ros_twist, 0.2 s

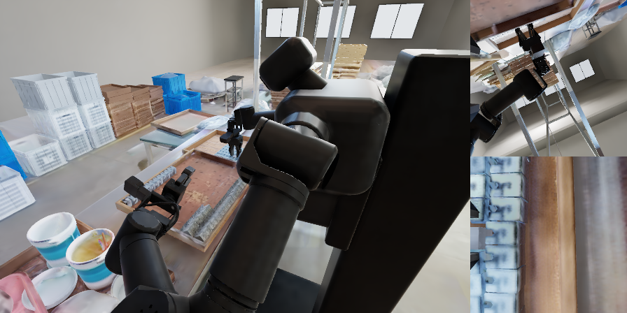R 432 -488 51, -1 -1 -100, 99 -11 -1, 33. L 356 65 268, 11 -99 5, -42 0 91, 45. Camera -45 562 698, 36 -79 -50, -91 -41 0

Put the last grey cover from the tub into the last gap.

right_twist: {linear: {x: -0.001, y: 0.004, z: 0.151}, angular: {x: 0.00, y: 0.01, z: 0.00}}
right_gripper: {position: 0.034}
left_twist: {linear: {x: 0.000, y: 0.000, z: 0.000}, angular: {x: 0.00, y: 0.00, z: 0.00}}
left_gripper: {position: 0.046}
